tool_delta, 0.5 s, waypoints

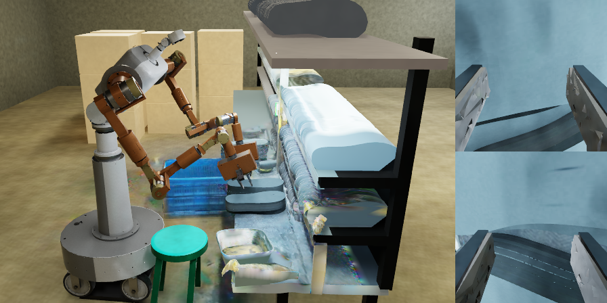R 86 769 1663, 41 91 7, -91 40 6, 33. L 89 774 1801, 20 97 -16, 96 -22 -15, 34. Camera 892, 0 34 94, 100 0 0

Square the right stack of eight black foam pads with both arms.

R593474496504500493467 L416480511483493526532
